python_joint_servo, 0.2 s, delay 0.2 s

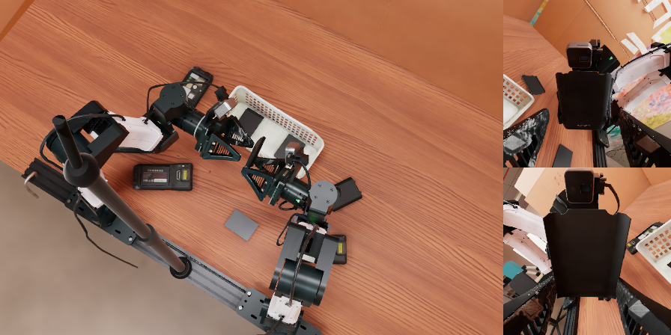R joints 13 100 25 74 -78 44, 256 -23 183, -1 100 -1, 70 0 -71, 59. L joints -14 98 31 66 76 -44, 273 16 203, 1 -100 0, -71 0 71, 79. Camera -54 -205 1394, 24 15 -96, 52 -85 0
right.servo_j([0.222, 1.752, 0.441, 1.291, -1.366, 0.775])
right.gripper.move(0.059)
left.servo_j([-0.238, 1.704, 0.532, 1.151, 1.331, -0.769])
left.gripper.move(0.079)

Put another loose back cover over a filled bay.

right.gripper.move(0.052)
left.servo_j([-0.282, 1.712, 0.539, 1.161, 1.272, -0.774])
